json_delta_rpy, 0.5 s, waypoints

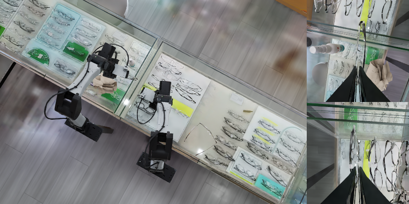R 313 -39 44, -1 35 -94, 100 5 1, 8. L 352 198 102, 17 -29 -94, -97 -22 -11, 8. Camera 133 -139 1522, 11 6 -99, 48 -88 0

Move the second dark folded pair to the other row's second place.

{"right": {"position": {"x": 3.2, "y": -0.5, "z": -7.6}, "rotation": {"roll": -0.7, "pitch": -1.0, "yaw": -0.3}, "grip": 0.03}, "left": {"position": {"x": -6.9, "y": -1.3, "z": 5.9}, "rotation": {"roll": -0.3, "pitch": -0.5, "yaw": -1.1}, "grip": 0.04}}
